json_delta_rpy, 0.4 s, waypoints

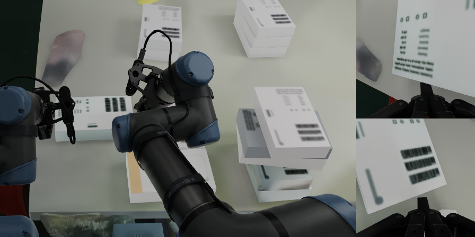R 939 -95 57, 49 32 -81, 87 -27 41, 0. L 928 132 35, 66 -15 -73, -75 -15 -65, 1. Camera 6 0 924, 71 -15 -69, -11 -99 11

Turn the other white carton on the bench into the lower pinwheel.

{"right": {"position": {"x": -0.2, "y": -2.0, "z": 14.0}, "rotation": {"roll": 0.0, "pitch": -0.1, "yaw": 0.0}}, "left": {"position": {"x": 2.3, "y": -25.4, "z": 0.0}, "rotation": {"roll": 0.0, "pitch": -0.1, "yaw": 0.1}, "grip": 0.00}}
